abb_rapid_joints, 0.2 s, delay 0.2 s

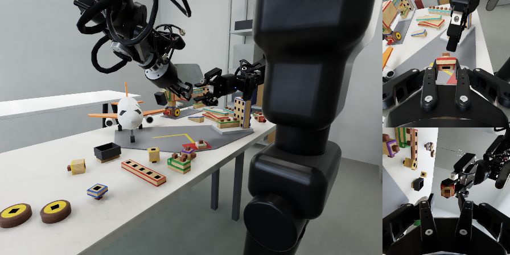R joints 31 -28 26 87 115 -20 -22, 316 22 197, 23 96 -13, -19 17 97, 48. L joints -54 48 -12 -95 130 -1 -30, 326 79 192, 15 -81 -56, -98 -6 -19, 31. Camera -131 587 296, 62 -73 -29, -77 -64 0
T_ROB_R: MoveAbsJ [31.2,-27.6,25.9,87.2,115.4,-20.5,-22.1], vmax, fine, tool0;
T_ROB_R: g_MoveTo 47.8;
T_ROB_L: MoveAbsJ [-54.2,48.2,-12.1,-95.3,130.1,-0.9,-30.4], vmax, fine, tool0;
T_ROB_L: g_MoveTo 31.1;

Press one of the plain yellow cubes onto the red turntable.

T_ROB_R: MoveAbsJ [31.6,-26.2,25.9,86.4,115.5,-20.3,-21.2], vmax, fine, tool0;
T_ROB_R: g_MoveTo 47.7;
T_ROB_L: MoveAbsJ [-54.5,48.2,-12.0,-95.1,130.4,-0.8,-30.8], vmax, fine, tool0;
T_ROB_L: g_MoveTo 0.4;
